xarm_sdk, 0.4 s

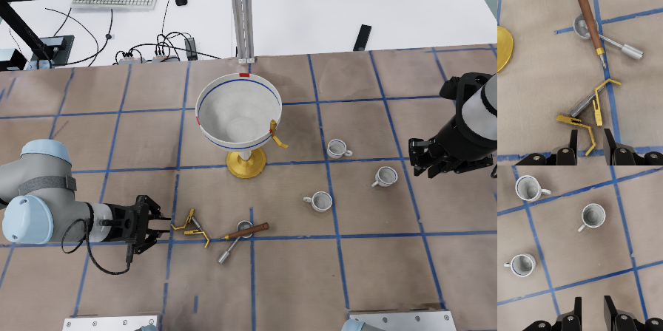R 384 -368 293, -1 0 -100, -25 -97 0, 24. L 335 212 124, 15 -44 -89, -97 9 -21, 27. Camera 170 -36 814, 42 4 -91, -3 -100 -5
right.set_servo_cartesian([383.9, -367.6, 293.0, 179.9, 0.3, -14.6])
right.set_gripper_position(232)
left.set_servo_cartesian([334.8, 212.3, 123.9, -166.8, -24.4, -100.5])
left.set_gripper_position(258)

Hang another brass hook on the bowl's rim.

right.set_servo_cartesian([383.9, -367.5, 292.9, 179.9, 0.3, -14.7])
right.set_gripper_position(231)
left.set_servo_cartesian([328.2, 214.6, 75.5, -172.8, -27.6, -91.0])
left.set_gripper_position(262)
